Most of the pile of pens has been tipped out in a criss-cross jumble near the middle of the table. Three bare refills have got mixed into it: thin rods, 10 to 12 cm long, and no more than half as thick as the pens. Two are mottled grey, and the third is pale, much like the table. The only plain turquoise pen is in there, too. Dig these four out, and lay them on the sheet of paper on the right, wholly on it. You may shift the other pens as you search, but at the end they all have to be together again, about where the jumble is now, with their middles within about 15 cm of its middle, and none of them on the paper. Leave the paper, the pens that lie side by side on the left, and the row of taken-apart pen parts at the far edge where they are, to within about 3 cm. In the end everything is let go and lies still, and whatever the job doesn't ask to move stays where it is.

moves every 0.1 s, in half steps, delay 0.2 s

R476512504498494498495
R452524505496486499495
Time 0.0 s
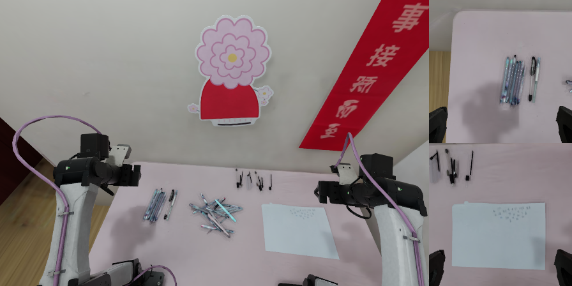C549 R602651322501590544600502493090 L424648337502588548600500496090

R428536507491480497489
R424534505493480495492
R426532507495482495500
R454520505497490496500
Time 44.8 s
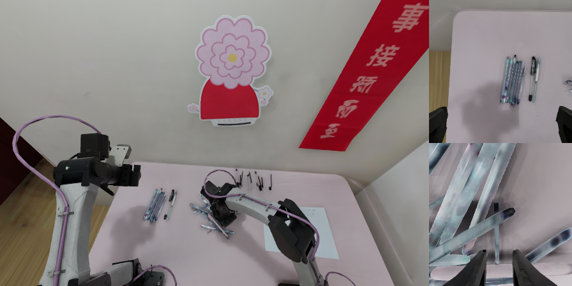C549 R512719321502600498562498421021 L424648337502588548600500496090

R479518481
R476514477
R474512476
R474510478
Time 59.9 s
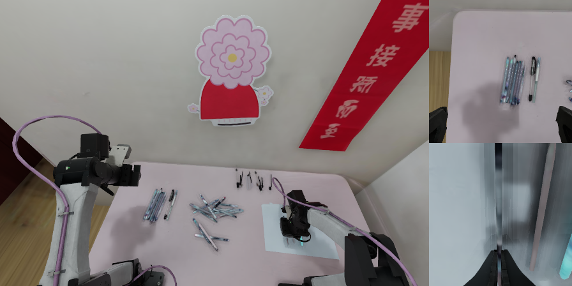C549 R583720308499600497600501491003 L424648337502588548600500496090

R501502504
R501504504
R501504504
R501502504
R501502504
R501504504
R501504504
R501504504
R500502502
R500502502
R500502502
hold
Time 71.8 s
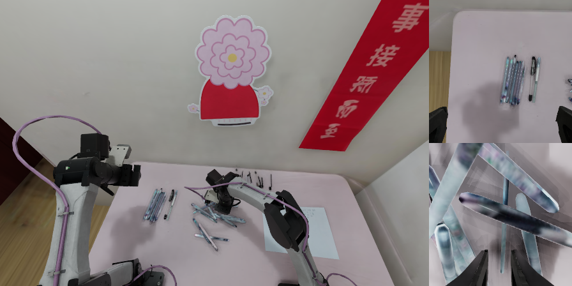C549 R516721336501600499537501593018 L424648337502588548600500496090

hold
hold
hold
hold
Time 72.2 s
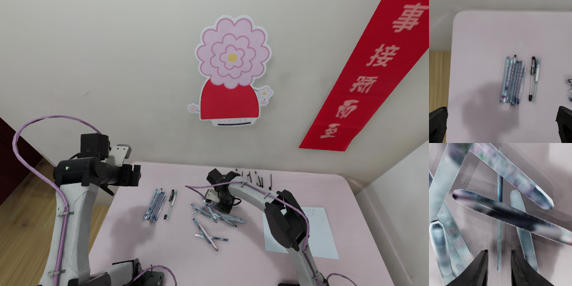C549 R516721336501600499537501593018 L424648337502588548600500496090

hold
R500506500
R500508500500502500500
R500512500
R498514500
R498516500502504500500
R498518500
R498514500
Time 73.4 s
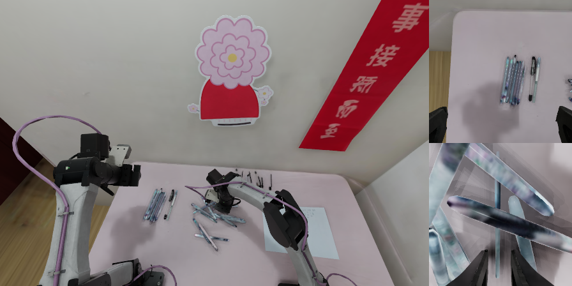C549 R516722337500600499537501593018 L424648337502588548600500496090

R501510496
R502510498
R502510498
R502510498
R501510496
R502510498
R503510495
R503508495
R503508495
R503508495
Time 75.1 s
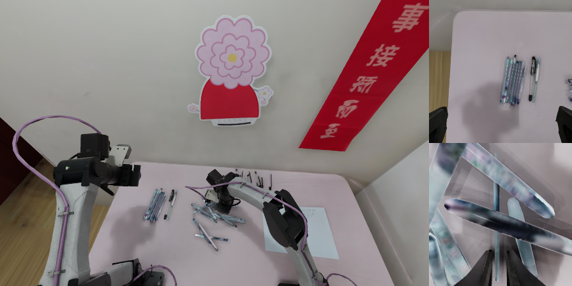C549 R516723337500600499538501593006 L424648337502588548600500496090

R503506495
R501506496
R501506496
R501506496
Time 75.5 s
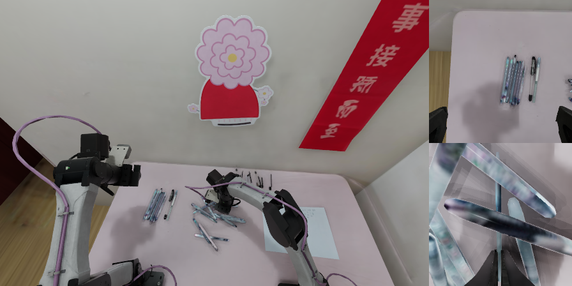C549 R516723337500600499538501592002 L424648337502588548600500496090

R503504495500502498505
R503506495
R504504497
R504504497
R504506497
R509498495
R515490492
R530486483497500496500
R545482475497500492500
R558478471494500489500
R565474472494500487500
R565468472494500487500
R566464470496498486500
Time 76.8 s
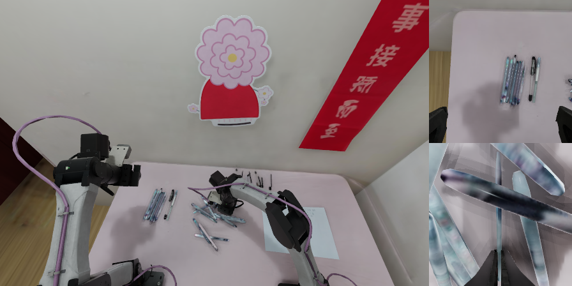C549 R521723334503600497539502592002 L424648337502588548600500496090

R559442473496498488500
R549424478499496492500
R536400486
R532386487
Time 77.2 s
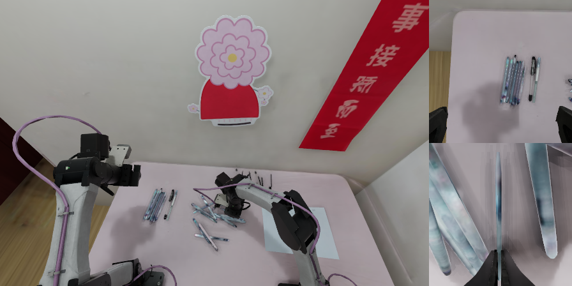C549 R530718330510599493540503592002 L424648337502588548600500496090

R536398484504508499500
R538416484504520501500
R549442476504536501500
R558464471504546501500
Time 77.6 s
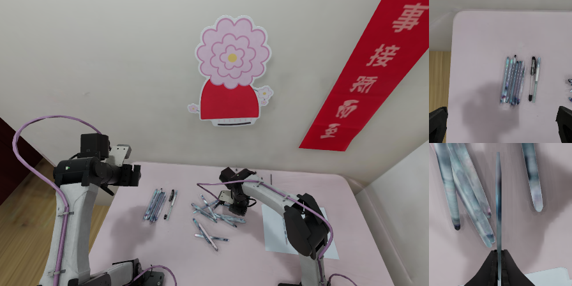C549 R533707329509599494542501591002 L424648337502588548600500496090

R563480464504554501500
R558482471507556503500
R549482478511558504500
R546482483513558506500
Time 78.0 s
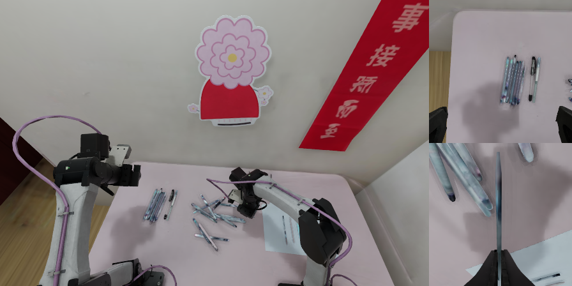C549 R544706324510599491562501578002 L424648337502588548600500496090

R546484483513560508500
R546486483513560508500
R546486483513560508500
R544488481513558508500
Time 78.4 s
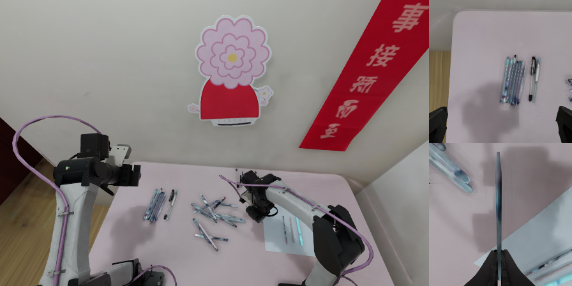C549 R554706319508599492584498554002 L424648337502588548600500496090

R544488481513558508500
R546490481513558508500
R544492483513558508500
R542494486513558508500
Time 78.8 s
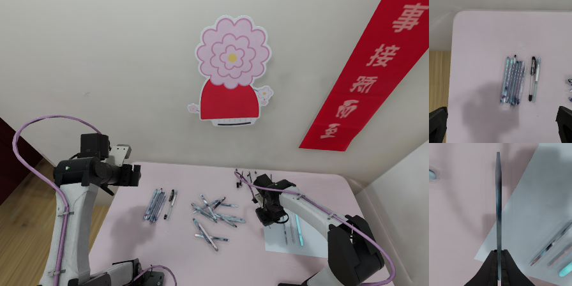C549 R562706315505600493595497532002 L424648337502588548600500496090

R537498488511558506500
R533500489513558506500
R533518489511542506500
R531528489511526506500
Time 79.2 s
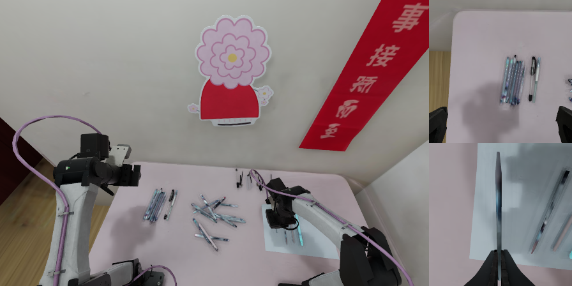C549 R570708311503600495600497500002 L424648337502588548600500496090

R524526496509512505500
R513524504511504504500
R504520512513500504500
R503522508511500504500
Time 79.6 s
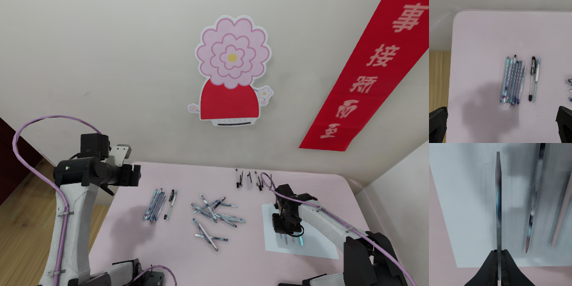C549 R574713308502600495600497491002 L424648337502588548600500496090

R503520508509498505500
R503516508507498503500
R501516508507498503500
R499518506505498503500
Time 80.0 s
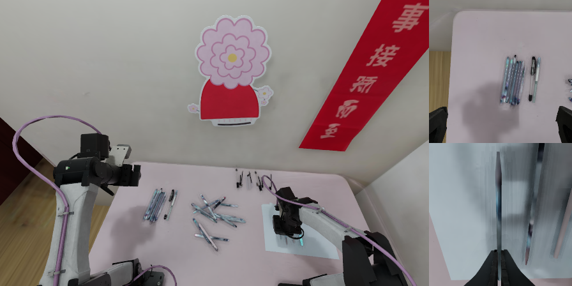C549 R575716309501600497600498490002 L424648337502588548600500496090

R499518504
R499518504
R499512504
R498506502
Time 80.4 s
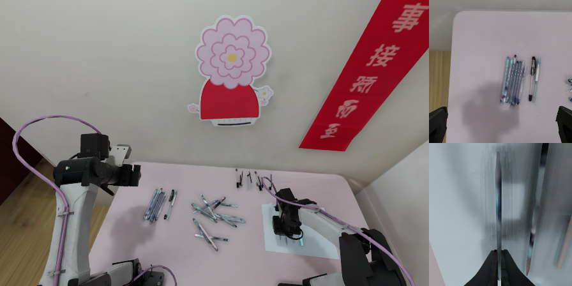C549 R576719309501600497600499491002 L424648337502588548600500496090

hold
hold
hold
hold
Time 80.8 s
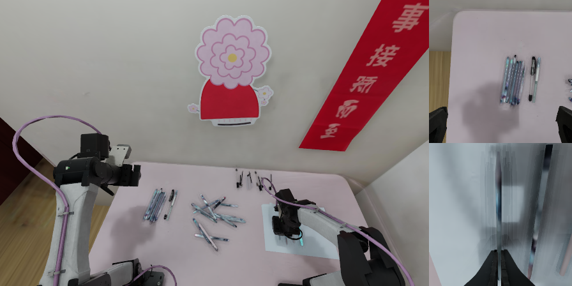C549 R575720309501600498600499491002 L424648337502588548600500496090

hold
R498496502
R499496504
R499496504
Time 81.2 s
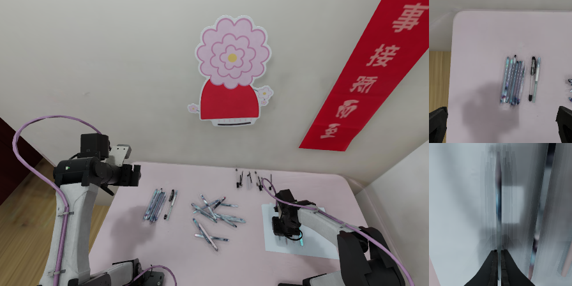C549 R575721309500600498600500491002 L424648337502588548600500496090

R501494504502500500514
R500494502502500500508
R500490502502500500510
R500486502
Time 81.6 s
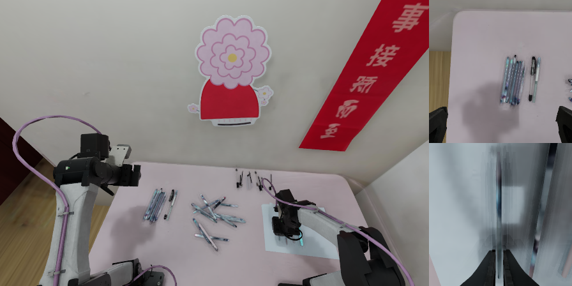C549 R575721309500600498600500491012 L424648337502588548600500496090

R500476502
R500464502
R500436502
R499410506
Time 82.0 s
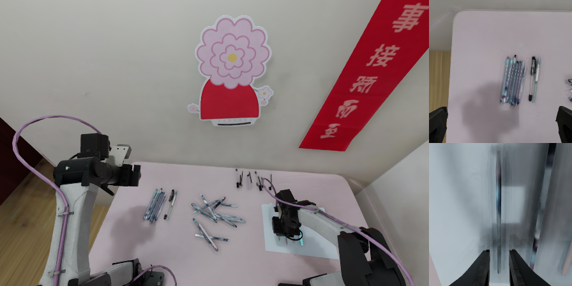C549 R575720308500600498600500491015 L424648337502588548600500496090

R497394496502500500511
R497394480500500498511
R498408460496500499520
R497420450491500497514
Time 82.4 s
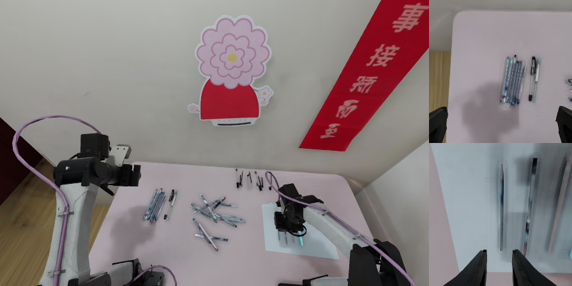C549 R575705310499600502600501492029 L424648337502588548600500496090

R498446460491502497508
R498468474493502497500
R500482486
R499486494
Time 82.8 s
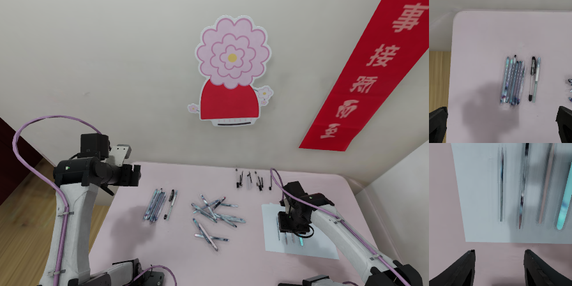C549 R575698305500600500600500492040 L424648337502588548600500496090

R498486498
R498486500
R496486501
R496486503
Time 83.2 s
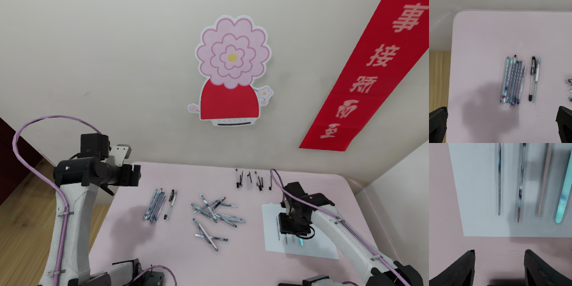C549 R575698304500600498600500492040 L424648337502588548600500496090

R496486503
R498486502
R498486502
R498486502
R498486502
R498486502
R496486503
R496490503
R498494500
hold
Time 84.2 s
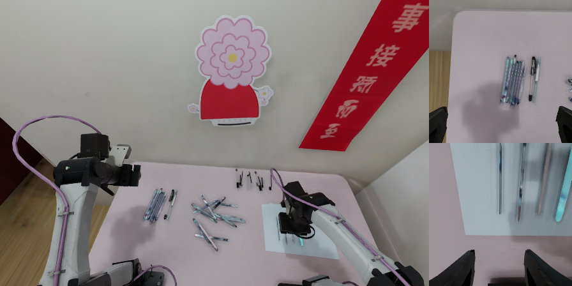C549 R574697305500600499600500491040 L424648337502588548600500496090

hold
hold
hold
hold
hold
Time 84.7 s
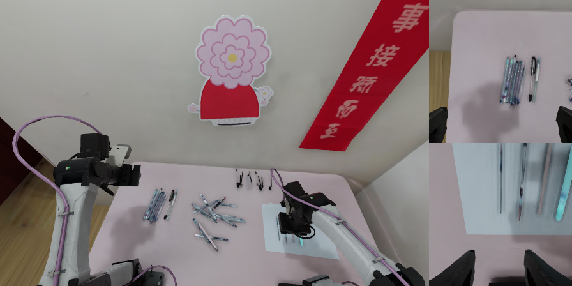C549 R574696304500600499600500491040 L424648337502588548600500496090

done
